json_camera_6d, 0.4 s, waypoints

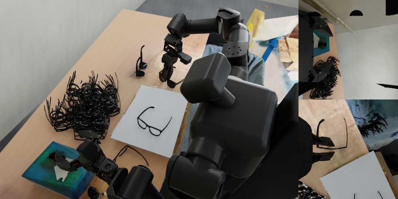R 105 -131 1353, -9 69 72, -71 46 -53, 25. L -316 164 834, -82 -24 52, 54 -63 56, 108. Camera 1008, 1 -64 -77
{"right": {"position": [0.105, -0.131, 1.353], "rotation": [0.703, 0.551, -0.450, -0.706, 0.465, -0.534], "gripper": 0.025}, "left": {"position": [-0.316, 0.164, 0.834], "rotation": [-0.193, -0.738, -0.647, 0.542, -0.630, 0.557], "gripper": 0.108}}

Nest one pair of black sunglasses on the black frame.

{"right": {"position": [0.103, -0.122, 1.362], "rotation": [0.703, 0.551, -0.449, -0.706, 0.466, -0.533], "gripper": 0.025}, "left": {"position": [-0.316, 0.164, 0.834], "rotation": [-0.193, -0.738, -0.647, 0.542, -0.630, 0.557], "gripper": 0.108}}
